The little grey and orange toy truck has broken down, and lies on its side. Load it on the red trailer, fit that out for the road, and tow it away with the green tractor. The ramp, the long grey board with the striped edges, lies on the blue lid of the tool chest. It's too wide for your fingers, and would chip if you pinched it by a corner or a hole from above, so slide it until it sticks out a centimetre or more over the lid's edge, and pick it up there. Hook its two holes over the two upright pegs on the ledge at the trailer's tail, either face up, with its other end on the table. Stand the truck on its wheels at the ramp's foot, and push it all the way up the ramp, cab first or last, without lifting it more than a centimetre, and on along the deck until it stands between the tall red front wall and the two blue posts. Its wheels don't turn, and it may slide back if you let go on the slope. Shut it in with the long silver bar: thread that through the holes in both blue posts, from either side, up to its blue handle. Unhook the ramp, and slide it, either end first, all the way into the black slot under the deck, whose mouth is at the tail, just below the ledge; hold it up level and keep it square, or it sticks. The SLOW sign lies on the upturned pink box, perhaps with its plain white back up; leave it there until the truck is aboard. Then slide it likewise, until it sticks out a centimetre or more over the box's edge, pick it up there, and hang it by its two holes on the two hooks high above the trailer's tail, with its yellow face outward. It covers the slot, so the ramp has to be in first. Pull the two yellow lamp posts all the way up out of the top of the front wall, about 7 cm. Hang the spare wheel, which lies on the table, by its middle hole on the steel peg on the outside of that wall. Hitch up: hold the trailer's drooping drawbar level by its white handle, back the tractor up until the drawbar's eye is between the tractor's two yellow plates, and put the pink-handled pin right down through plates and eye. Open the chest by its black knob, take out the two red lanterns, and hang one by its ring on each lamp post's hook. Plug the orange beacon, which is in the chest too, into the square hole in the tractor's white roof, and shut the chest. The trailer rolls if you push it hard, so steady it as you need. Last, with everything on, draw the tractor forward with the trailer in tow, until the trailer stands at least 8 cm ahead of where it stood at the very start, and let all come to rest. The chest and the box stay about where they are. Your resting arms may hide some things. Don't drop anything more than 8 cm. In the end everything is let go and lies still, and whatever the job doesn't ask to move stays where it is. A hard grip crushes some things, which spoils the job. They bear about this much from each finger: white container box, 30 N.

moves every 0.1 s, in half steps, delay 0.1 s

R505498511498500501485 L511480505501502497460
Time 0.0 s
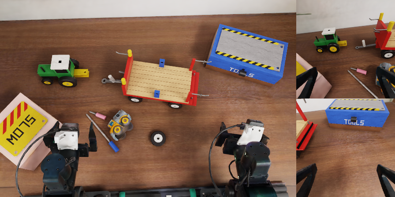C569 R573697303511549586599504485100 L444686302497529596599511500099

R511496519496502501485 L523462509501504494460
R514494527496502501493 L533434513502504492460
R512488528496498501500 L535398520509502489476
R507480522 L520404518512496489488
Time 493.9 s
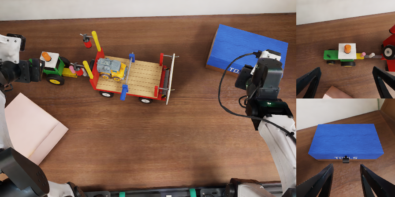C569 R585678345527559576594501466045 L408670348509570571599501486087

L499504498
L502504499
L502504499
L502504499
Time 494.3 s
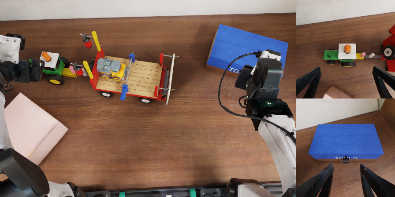C569 R585678345527559576594501466045 L408670348509570571599500486087

L502504499
L500504500
L502504499
L502504499
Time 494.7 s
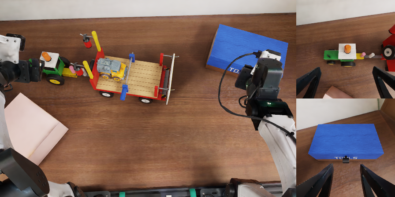C569 R585678345527559576594501466045 L408670348509570571599500486087

L500504500
L502504499
L502504499
L502504499
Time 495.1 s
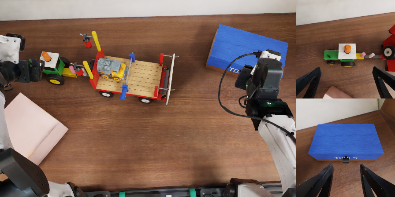C569 R585678345527559576594501466045 L408670348509570571599500486087

L500504500
L500504500
L500504500
L500504500
L500504500
L500504500
done
